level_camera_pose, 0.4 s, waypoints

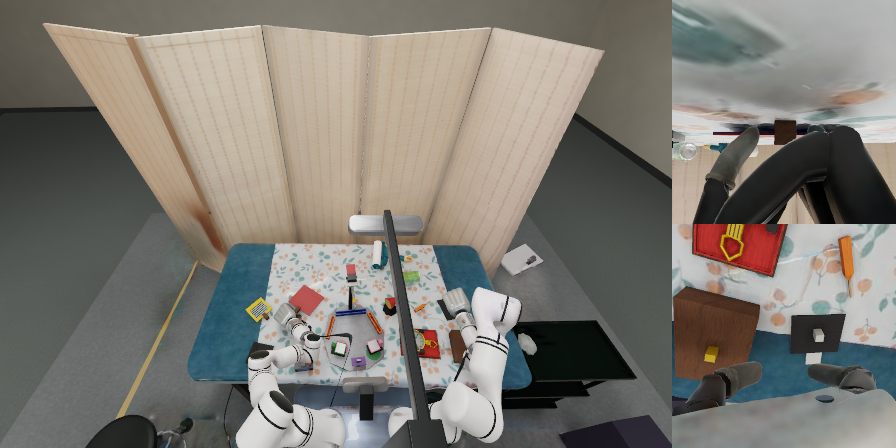R 462 1030 517, 27 95 13, -21 -8 97, 40, tips 1 92 121, -11 129 145, -15 84 77, -31 79 71, -50 84 67. L -203 1201 596, 47 55 68, -82 0 57, 39, tips 28 92 126, 49 124 141, 39 79 81, 55 75 68, 71 79 61. Camera 1216, -1 72 70, 100 1 0
R616758379527595513479492597040t500500500i500500500m500500500r500500500l500500500 L449800399547555568418500557039t500500500i500500500m500500500r500500500l500500500

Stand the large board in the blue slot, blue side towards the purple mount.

R616757379527595513479492597046t500500499 L450801400548555569418500557037
